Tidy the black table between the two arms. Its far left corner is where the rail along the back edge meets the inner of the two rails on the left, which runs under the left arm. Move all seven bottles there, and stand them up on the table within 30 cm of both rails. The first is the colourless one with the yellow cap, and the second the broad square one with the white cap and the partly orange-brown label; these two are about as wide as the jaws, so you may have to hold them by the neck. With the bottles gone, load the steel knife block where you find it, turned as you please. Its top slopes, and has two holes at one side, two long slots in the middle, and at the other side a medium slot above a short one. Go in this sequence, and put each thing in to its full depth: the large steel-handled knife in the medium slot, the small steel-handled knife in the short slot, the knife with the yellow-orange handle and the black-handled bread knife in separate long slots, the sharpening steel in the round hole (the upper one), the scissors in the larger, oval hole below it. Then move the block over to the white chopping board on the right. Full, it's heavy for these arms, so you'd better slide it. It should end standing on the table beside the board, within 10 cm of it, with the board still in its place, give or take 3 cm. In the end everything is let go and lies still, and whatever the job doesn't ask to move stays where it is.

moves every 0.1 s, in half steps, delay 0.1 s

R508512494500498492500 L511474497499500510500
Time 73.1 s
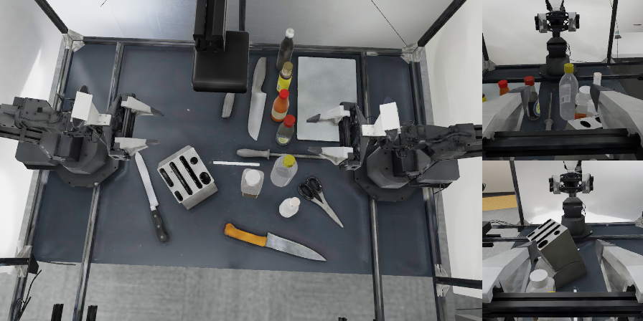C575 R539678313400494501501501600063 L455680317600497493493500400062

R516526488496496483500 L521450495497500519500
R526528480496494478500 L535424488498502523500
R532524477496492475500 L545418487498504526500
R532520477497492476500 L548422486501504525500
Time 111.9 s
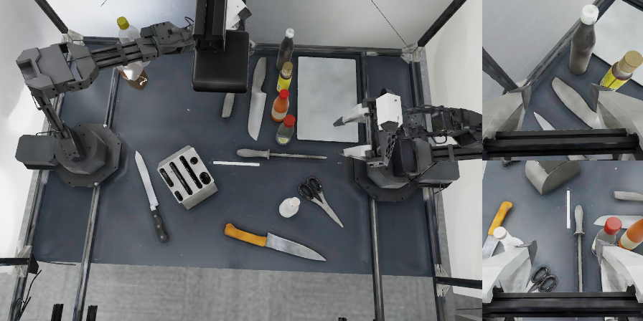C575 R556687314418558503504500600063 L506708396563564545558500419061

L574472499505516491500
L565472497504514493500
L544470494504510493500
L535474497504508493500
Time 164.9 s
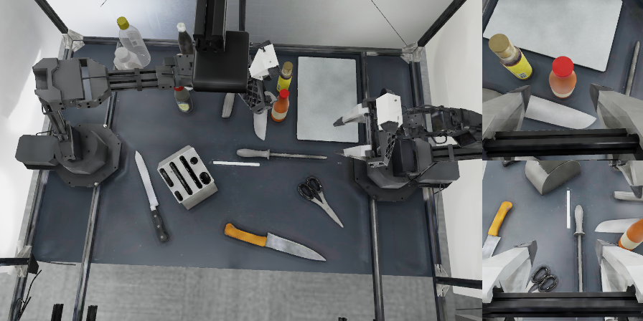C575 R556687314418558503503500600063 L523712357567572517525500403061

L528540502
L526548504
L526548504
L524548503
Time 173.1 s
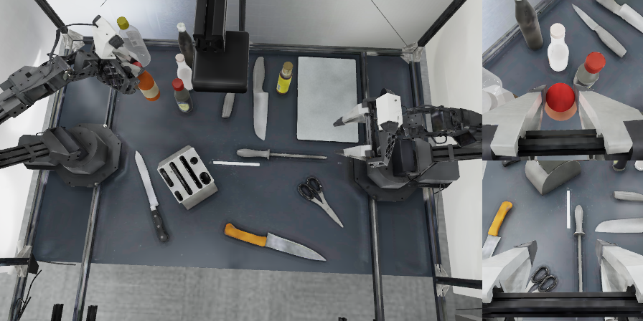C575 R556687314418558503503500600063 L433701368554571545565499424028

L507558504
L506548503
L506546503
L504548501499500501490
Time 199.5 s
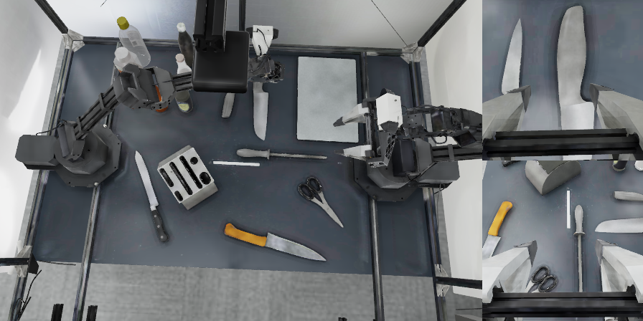C575 R556687314418558503503500600063 L513743386496591541600505497061

L515484511501500493500
L513482512502500491500
L513480512502500491500
L513480515502500491500
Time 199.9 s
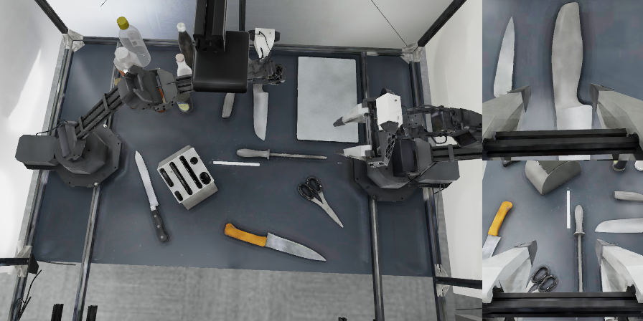C575 R556687314418558503503500600063 L514747387496591540600505496061

L511478515501500493500
L509472514501500493500
L506468514501500493500
L506464514502500491500
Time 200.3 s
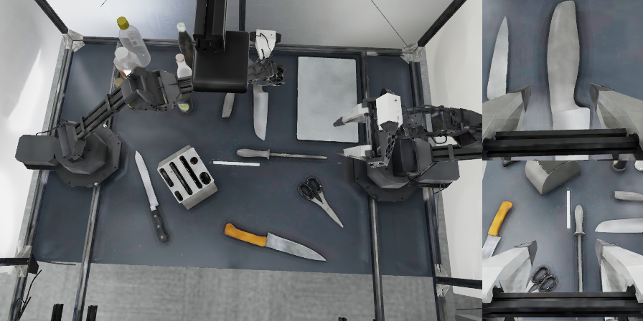C575 R556687314418558503503500600063 L515749387497591540600505496061

L503466514502498491500
L503466514501498493500
L503464511503498494500
L505468507503500494500
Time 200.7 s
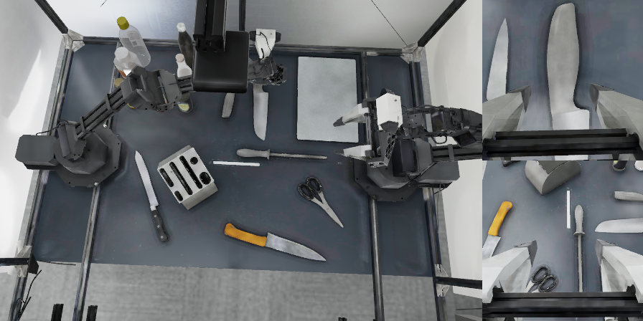C575 R556687314418558503503500600063 L515748388497591540600505496061

L506472503503500494500
L504480501
L501490501
hold
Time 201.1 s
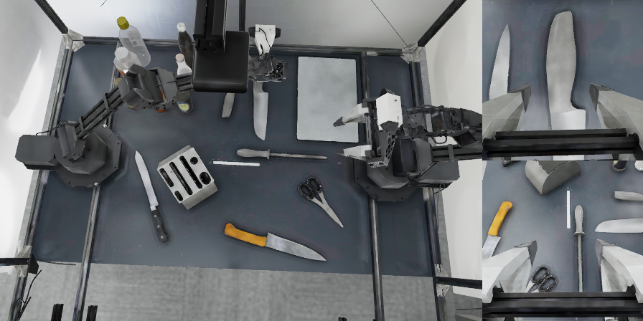C575 R556687314418558503503500600063 L516745389499591541600502497061

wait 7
L502504504
L500508508
L501512511
L501516514
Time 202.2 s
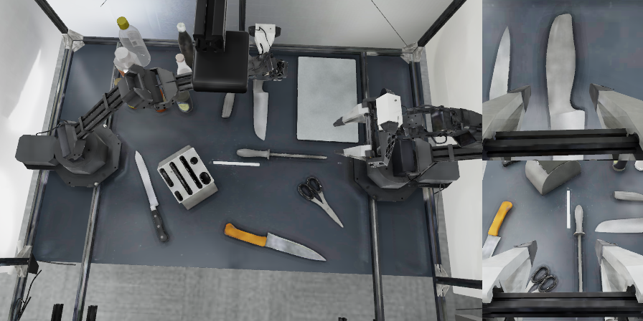C575 R556687314418558503503500600063 L516744389500591541600502497061

L499524516
L499530516
L498538514497502503500
L498540509
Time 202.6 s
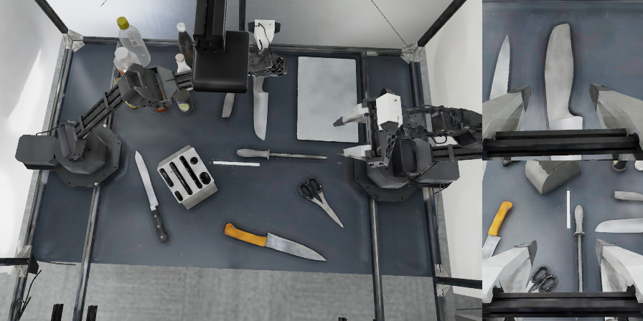C575 R556687314418558503503500600063 L517743392501591542600500497061

L499540507
L497544506
L497546506
L497548506
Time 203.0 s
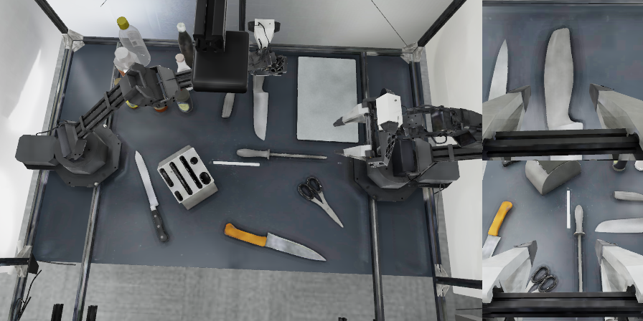C575 R556687314418558503503500600063 L517745394502591542600500496061

L496548507
L496546507
L497548506
L497546506
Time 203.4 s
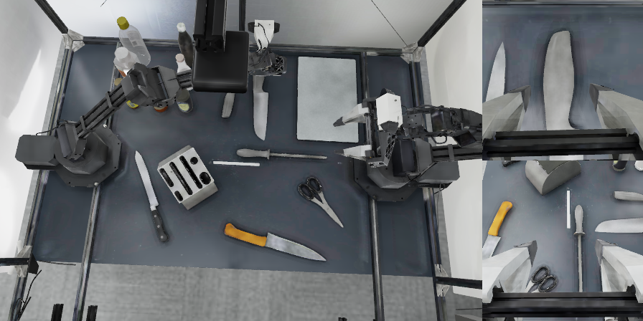C575 R556687314418558503503500600063 L517748395502591542600500496061

L497546506
L496548507
L499544504
L497544503
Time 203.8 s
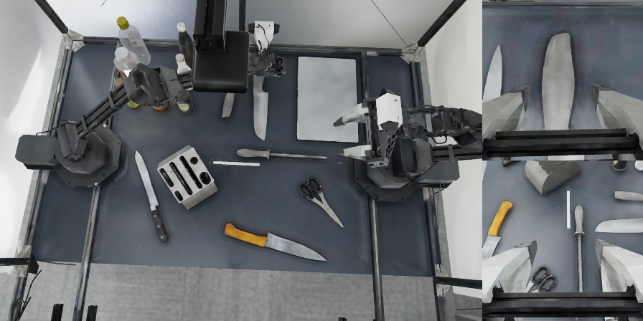C575 R556687314418558503503500600063 L517750396502591542600500496061

L496544502
L494548500
L493550499
L493548496
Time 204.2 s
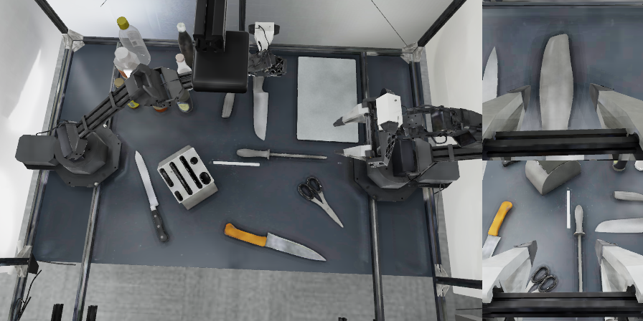C575 R556687314418558503503500600063 L518752397503591542600499496061

L489552498497500506500
L489554498497500506500
L490554496497500506500
L487552496496498507500
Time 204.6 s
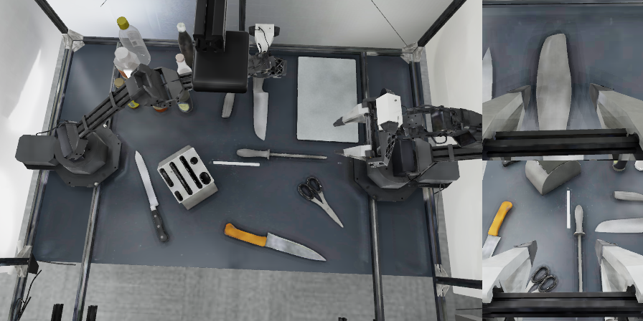C575 R556687314418558503503500600063 L518754397504590542600498495061

L487554496496498507500
L486556495496498507500
L487554496496500507500
L487556496498500509500
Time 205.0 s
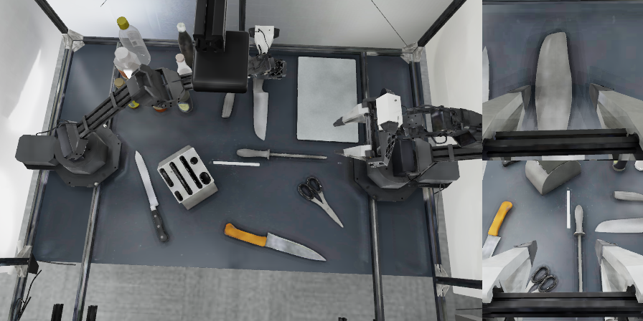C575 R556687314418558503503500600063 L518756397504591542600498495061

L487552496498498509500
L487542496497498506500
L490538496497498506500
L488536495497500506500
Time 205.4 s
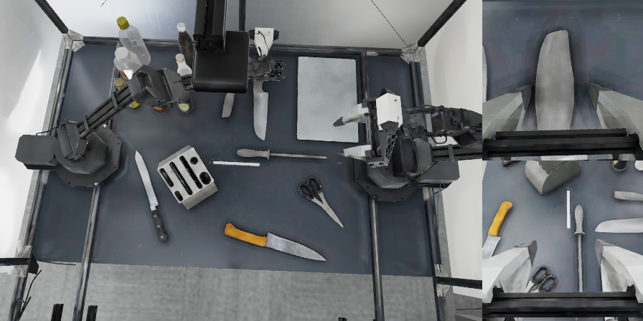C575 R556687314418558503503500600063 L518758397503591542600499495061

L488534495497500506500
L490532496497500506500
L491528498
L500500500500500500500
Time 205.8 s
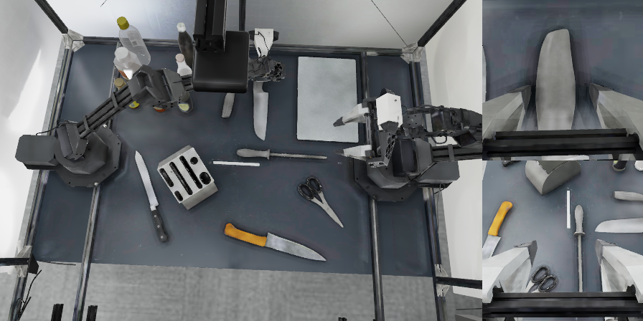C575 R556687314418558503503500600063 L518759397503590542600499495061

hold
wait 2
L500502500500500500460
L500502500500500500460
L500500500500500500460
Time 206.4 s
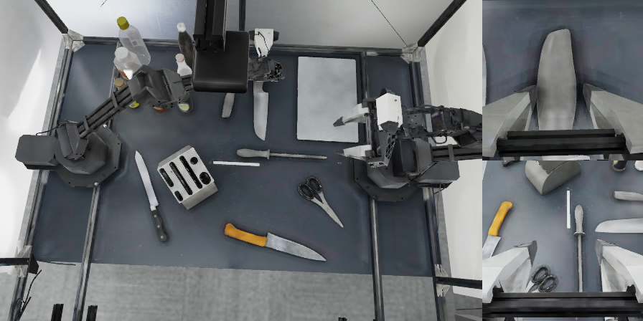C575 R556687314418558503503500600063 L518759397503590543600499495044

L500502500500500500461
L500502500500500500461
L500500500500500500461
hold
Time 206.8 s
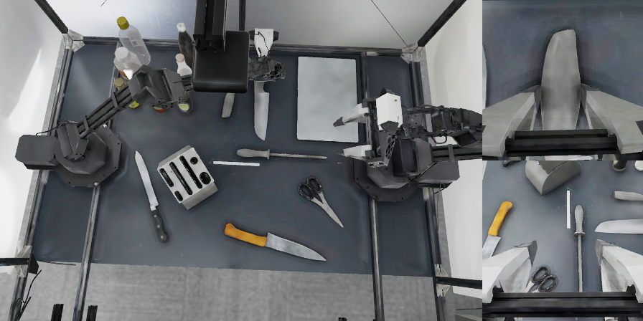C575 R556687314418558503503500600063 L518759397503590543600499495040

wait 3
L497478497
L494454497499500504490
L488424489503504503490
L488394484510510501490
L490358472521520495490
L490338458529530494490
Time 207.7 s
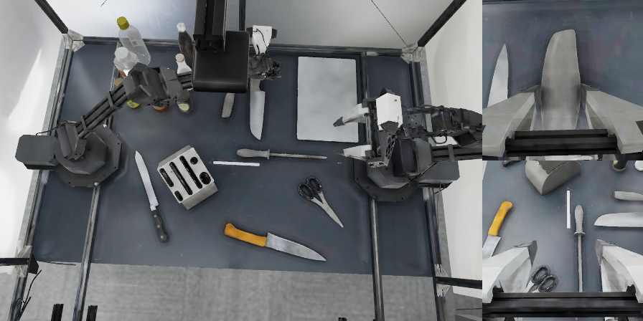C575 R556687314418558503503500600063 L513753396499590544600504494040

L488338445532534494490
L486340441535536494490
L482342446535536494490
L479346449535534497490
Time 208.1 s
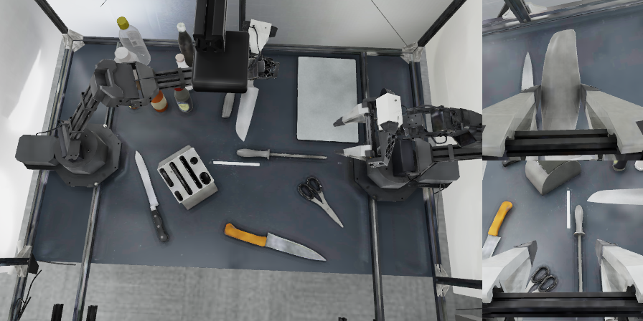C575 R556687314418558503503500600063 L510730388509581558597506477040

L477346452535534497490
L475348450535534497490
L475350447535534497490
L473352446534534496490
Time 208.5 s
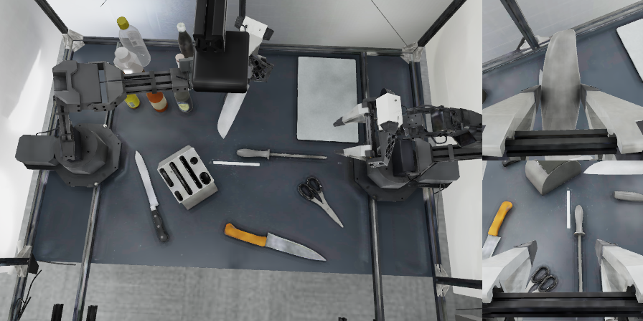C575 R556687314418558503503500600063 L506707381522569569591511461040

L473358440534532496490
L472362436534532496490
L471370422535532494490
L471378414534530493490
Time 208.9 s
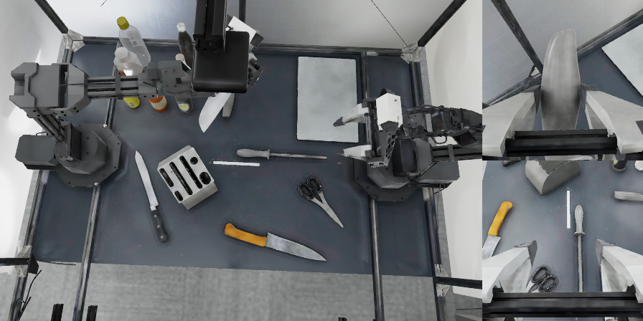C575 R556687314418558503503500600063 L501685371536555576583518447040

L471390404534530493490
L468400398532528491490
L473420405529524492490
L478434415525518490490
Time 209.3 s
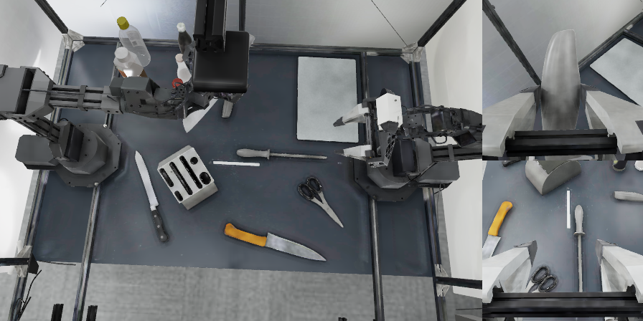C575 R556687314418558503503500600063 L496668355551539577574525438040

L481444423522514490490
L486462447514510494490
L486464444514512494490
L483462438515512492490
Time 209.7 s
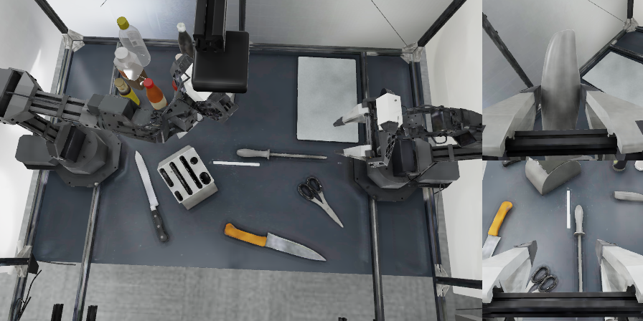C575 R556687314418558503503500600063 L494660344558529576570528435040

L482454424519514491490
L487464440515512492490
L487466440514510494490
L486462438515510492490
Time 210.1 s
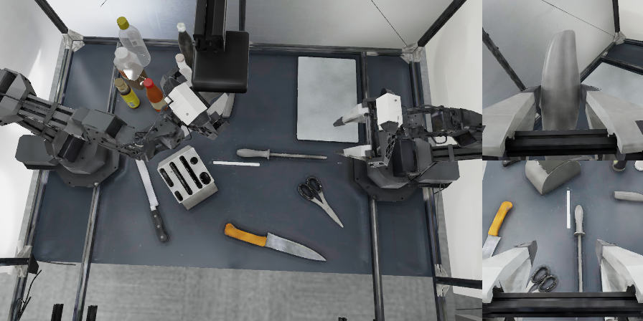C575 R556687314418558503503500600063 L491654333565520573567531432040

L481456426518514492490
L486466441515512492490
L483468441515512492490
L483468436517512491490
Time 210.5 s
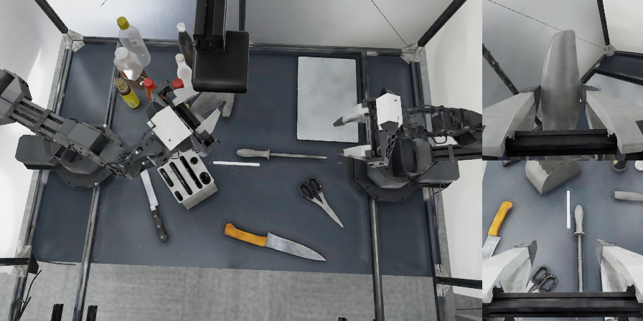C575 R556687314418558503503500600063 L489649323570512570563534431040

L478464420518514489490
L483474438514512491490
L482480437515512489490
L477480433516514488490
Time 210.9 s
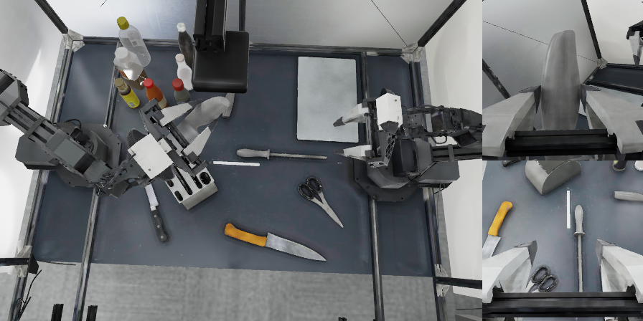C575 R556687314418558503503500600063 L486645313575504566560537429040

L474480419519516485490
L480484436514514488490
L479488437515514487490
L476494432518516486490
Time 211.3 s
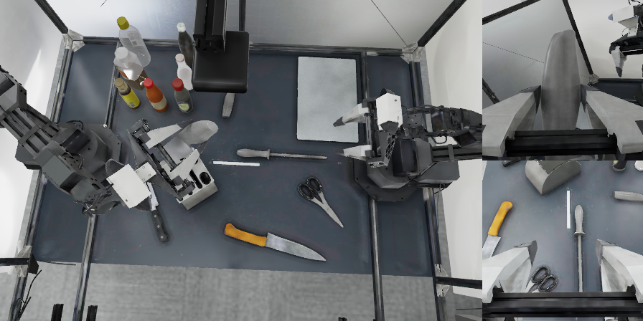C575 R556687314418558503503500600063 L482642301581493559557538427040

L469494415519520485490
L477496436514514488490
L479498437515514487490
L477504433516514485490
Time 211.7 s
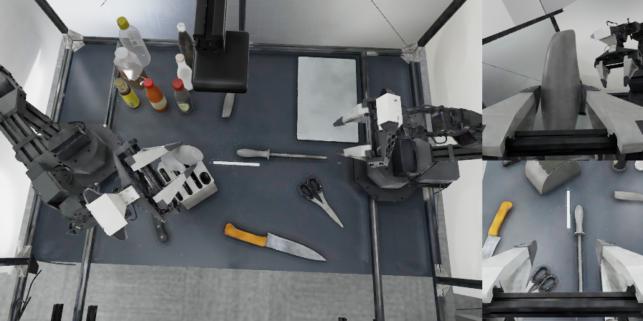C575 R556687314418558503503500600063 L478641290585482550553540425040

L475508420518518486490
L481508431515514489490
L483512444514512491490
L486514452512510492490
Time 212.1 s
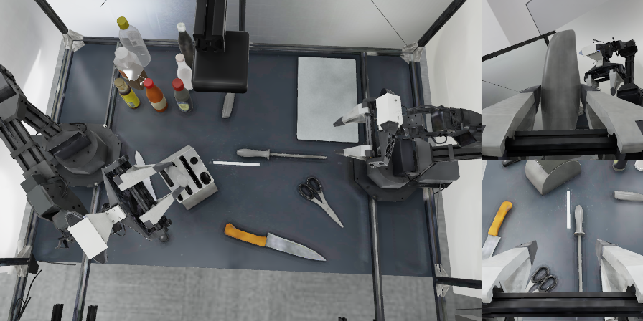C575 R556687314418558503503500600063 L474641281587472542550541423040

L487512455512510492490
L487514458511508494490
L491510468508506494490
L493516478506504497490
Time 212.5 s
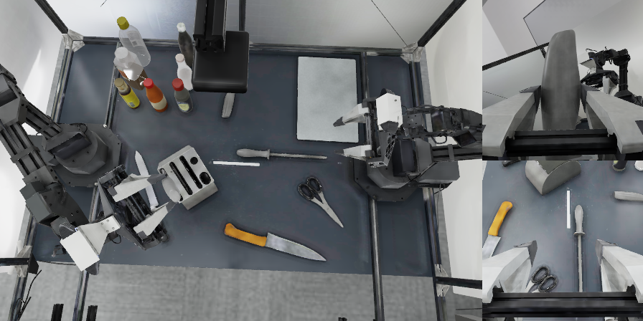C575 R556687314418558503503500600063 L472642276587467536548542423040

L494518486
L494522489
L494522489
L494520492
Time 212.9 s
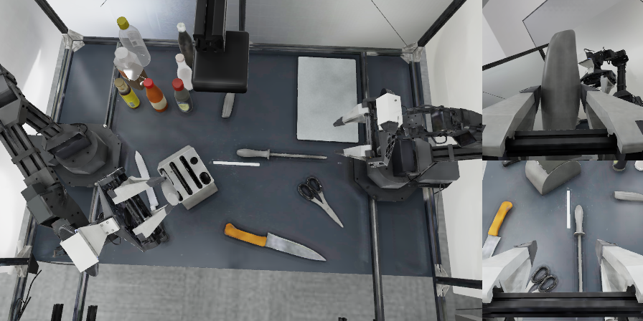C575 R556687314418558503503500600063 L471645276587467536548542423040

L494514489
L495510487
L498506487
L497504489
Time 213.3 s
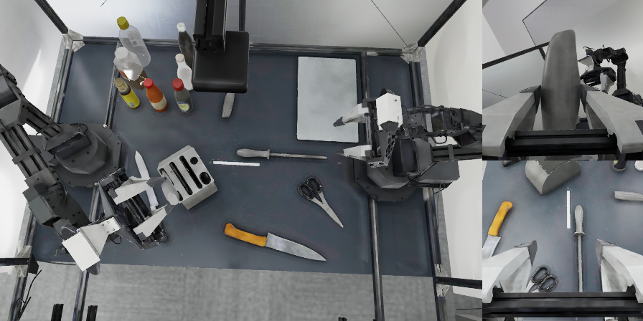C575 R556687314418558503503500600063 L470646276587467536548543423040

L497502489
L498504487
L498502490
L501504493
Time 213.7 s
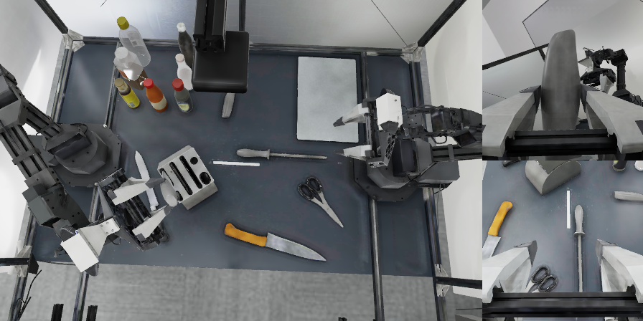C575 R556687314418558503503500600063 L470646275587466535547543423040

L501504496
hold
hold
hold
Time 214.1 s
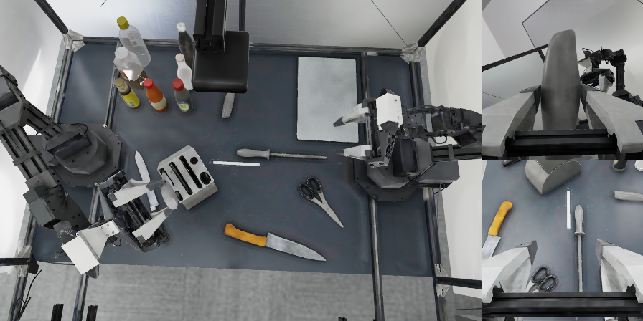C575 R556687314418558503503500600063 L470647275587466534547543423040

hold
L500500500500502500490
L497502500500504500490
L497504500499506501490
L496500502497506503490
L493496505496506502490
L495494509494506503490
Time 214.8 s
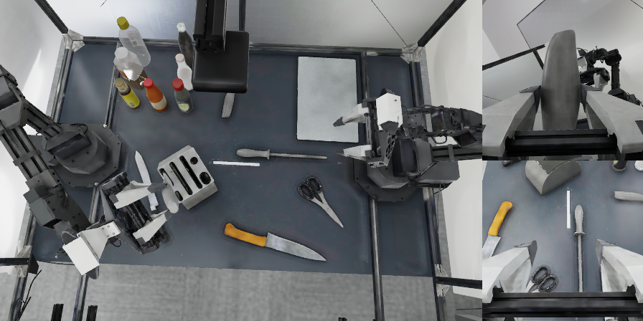C575 R556687314418558503503500600063 L470648274589467531544545422040

L495496509493506502490
L493496507493506502490
L495496506496504502490
L496494507
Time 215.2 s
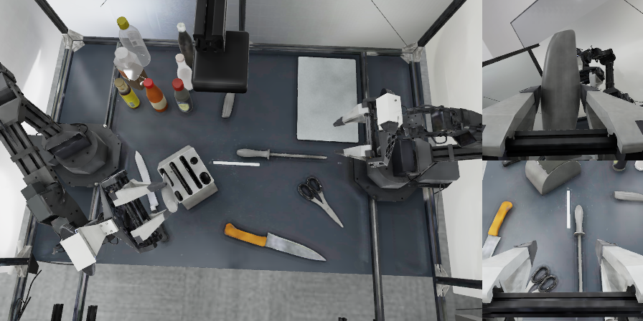C575 R556687314418558503503500600063 L470649274590468529541544420040

L495500509
L494504513
L494504513
L494504513
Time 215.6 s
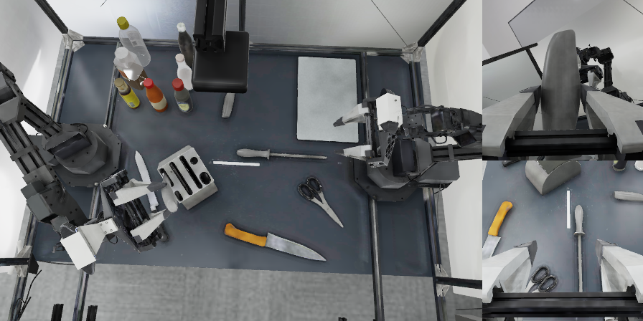C575 R556687314418558503503500600063 L469650274591469528540544420040

L494506513
L494502513
L492502512
L492502512
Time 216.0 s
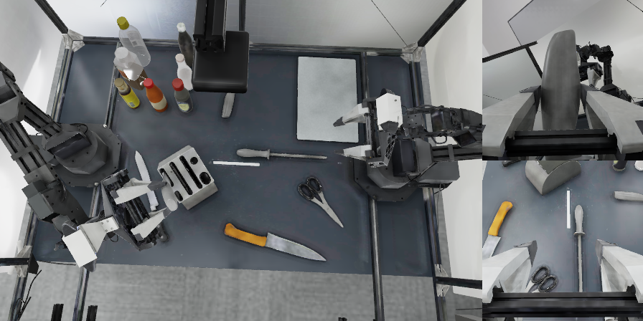C575 R556687314418558503503500600063 L469652275591469528540544420040

L492504512
L493506510
L492504512
L494504513
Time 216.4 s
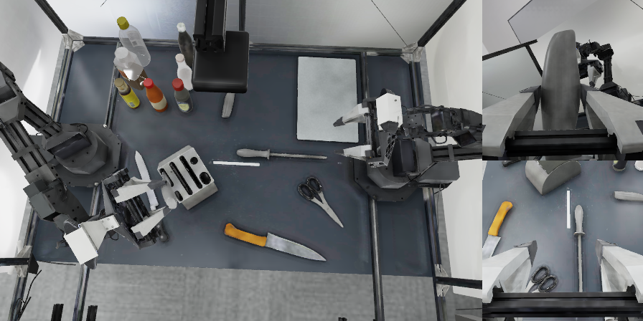C575 R556687314418558503503500600063 L468654276591469529540544420040

L495500512
L495494509
L496494507
L496492507
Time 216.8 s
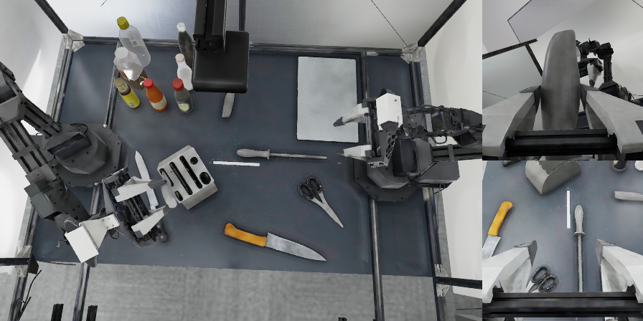C575 R556687314418558503503500600063 L468656276591469528540544420040

L496492507
L496492507
L497494506
hold
hold
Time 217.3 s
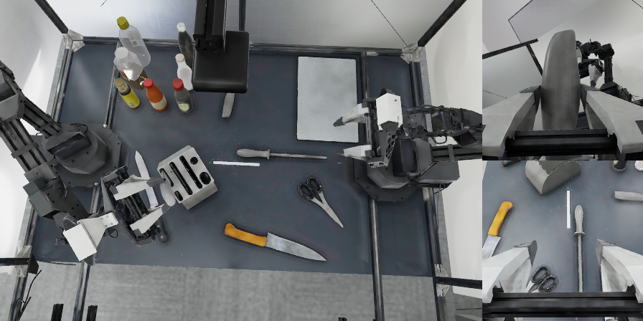C575 R556687314418558503503500600063 L468655277591469529540543419040

hold
L496510507
L495524509
L488546516
L485560522
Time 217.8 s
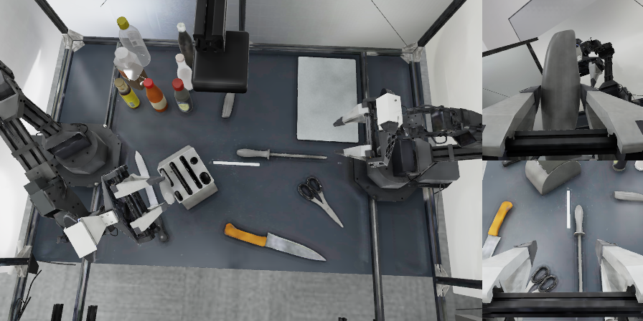C575 R556687314418558503503500600063 L467657278591469529540542419040

L483570528
L481572526
L482578529501500501490
L481582526
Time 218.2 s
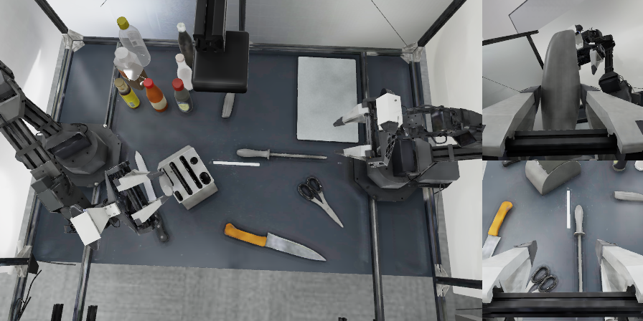C575 R556687314418558503503500600063 L463668284590469529540541418040

L484580523
L485574519
L489556515
L491548513
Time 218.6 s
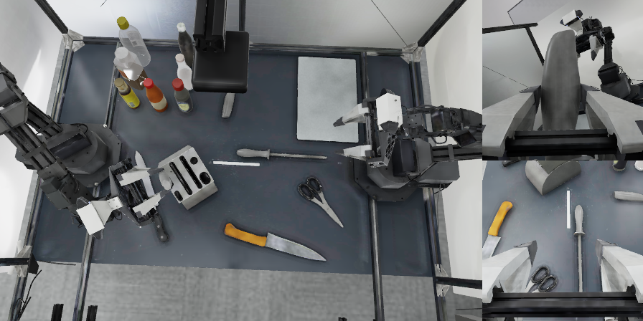C575 R556687314418558503503500600063 L460680288591469529540540417040

L492544512
L495536509
L495532509
L496528507
